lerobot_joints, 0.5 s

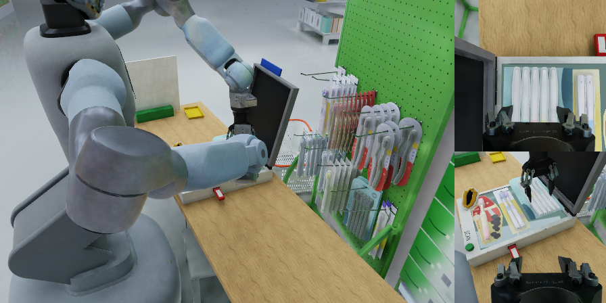R joints -5 -4 -49 122 55 -17 -29, 360 -204 620, 32 62 -72, 88 -47 -1, 59. L joints 131 78 -72 -82 -70 29 36, 493 19 534, -2 -14 -99, -100 7 1, 70. Camera -36 -909 1229, 38 75 -54, 89 -45 0
{"right_j1.pos": -5.3, "right_j2.pos": -3.7, "right_j3.pos": -48.6, "right_j4.pos": 122.1, "right_j5.pos": 55.2, "right_j6.pos": -17.3, "right_j7.pos": -29.4, "right_grip.pos": 57, "left_j1.pos": 131.2, "left_j2.pos": 77.7, "left_j3.pos": -71.7, "left_j4.pos": -82.4, "left_j5.pos": -70.4, "left_j6.pos": 29.4, "left_j7.pos": 35.7, "left_grip.pos": 68}

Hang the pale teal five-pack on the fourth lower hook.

{"right_j1.pos": -5.3, "right_j2.pos": -3.7, "right_j3.pos": -48.6, "right_j4.pos": 122.1, "right_j5.pos": 55.2, "right_j6.pos": -17.3, "right_j7.pos": -29.4, "right_grip.pos": 58, "left_j1.pos": 117.6, "left_j2.pos": 74.3, "left_j3.pos": -70.0, "left_j4.pos": -103.8, "left_j5.pos": -57.1, "left_j6.pos": 22.9, "left_j7.pos": 35.1, "left_grip.pos": 28}
